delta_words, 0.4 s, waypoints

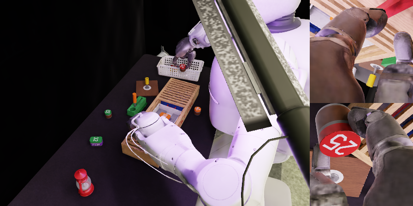R 157 667 1065, 13 98 16, 88 -4 -47, 31, tips -48 -75 199, -46 -115 200, -26 -77 96, -5 -81 91, 14 -87 80. L -22 700 631, 21 93 30, -82 0 57, 16, tips -40 83 193, -39 105 192, -22 72 103, -2 75 100, 16 82 88. Camera 804, 0 66 75, 100 -1 0

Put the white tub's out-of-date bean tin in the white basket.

R right 65 down 10 away 120 tipaway 9 cw 11 tipright 3 close 20 L right 1 tipaway 0 open 3t500501500i500500500l500500500
